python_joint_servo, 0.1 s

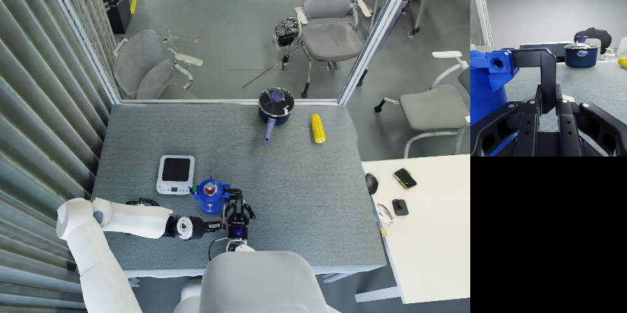R joints -18 14 45 -39 54 38 -44, 470 -29 86, 100 -7 7, -6 -100 -4, 18. L joints -87 32 -130 -112 66 7 10, 333 42 158, 21 -64 -74, 6 77 -64, 16. Camera 45 15 1211, 48 -3 -88, -3 -100 1
right.servo_j([-0.317, 0.252, 0.788, -0.680, 0.937, 0.656, -0.771])
right.gripper.move(0.018)
left.servo_j([-1.523, 0.555, -2.278, -1.950, 1.157, 0.119, 0.168])
left.gripper.move(0.016)

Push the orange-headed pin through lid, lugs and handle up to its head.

right.gripper.move(0.000)
left.servo_j([-1.483, 0.542, -2.266, -1.882, 1.141, 0.059, 0.131])
left.gripper.move(0.000)
